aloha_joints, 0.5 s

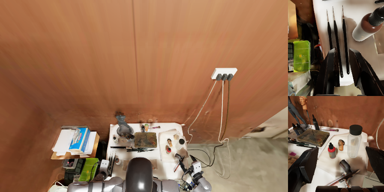R joints 15 -15 -70 -38 23 47 79, 171 -281 184, 90 37 -25, 37 -93 -6, 80. L joints -45 122 -119 -42 -72 -28 18, 145 250 60, 63 -9 -77, -14 -99 1, 18. Camera -54 -10 1087, 65 1 -76, 1 -100 0
[-0.794, 2.134, -2.074, -0.733, -1.252, -0.481, 0.317, 0.22, 0.255, -0.258, -1.219, -0.665, 0.394, 0.815, 1.386, 1.00]

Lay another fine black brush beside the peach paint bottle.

[-0.560, 2.238, -1.563, -0.619, -1.460, -0.290, -0.102, 0.23, 0.255, -0.258, -1.219, -0.665, 0.394, 0.815, 1.386, 1.00]
